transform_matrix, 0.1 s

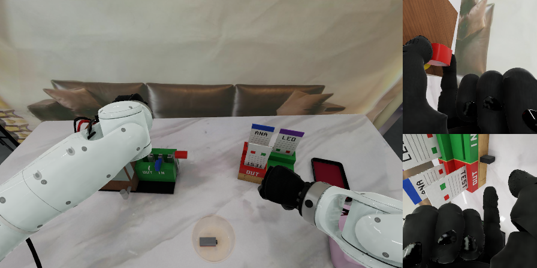R 420 -214 139, 11 -18 -98, -85 -53 0, 21, tips -3 -143 182, 5 -169 176, -8 -135 90, 7 -131 85, 13 -128 73. L 590 231 242, 2 75 -66, 100 -1 2, 22, tips -21 142 180, -21 171 172, -19 137 89, -7 134 78, 6 123 69. Camera 169 -13 617, 71 0 -70, -1 -100 -1
right matrix: 0.515 -0.850 0.113 0.420 -0.831 -0.527 -0.178 -0.214 0.211 -0.002 -0.978 0.139; gripper: 0.021; thumb: -0.003 -0.143 0.182; index: 0.005 -0.169 0.176; middle: -0.008 -0.135 0.090; ring: 0.007 -0.131 0.085; little: 0.013 -0.128 0.073
left matrix: -0.005 1.000 0.018 0.590 0.662 -0.010 0.750 0.231 0.750 0.015 -0.662 0.242; gripper: 0.022; thumb: -0.021 0.142 0.180; index: -0.021 0.171 0.172; middle: -0.019 0.137 0.089; ring: -0.007 0.134 0.078; little: 0.006 0.123 0.069

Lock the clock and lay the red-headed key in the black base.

right gripper: 0.024; thumb: -0.002 -0.143 0.182
left matrix: -0.007 1.000 0.015 0.590 0.661 -0.006 0.750 0.232 0.750 0.015 -0.661 0.251; gripper: 0.015; thumb: -0.022 0.142 0.180; ring: -0.007 0.134 0.077
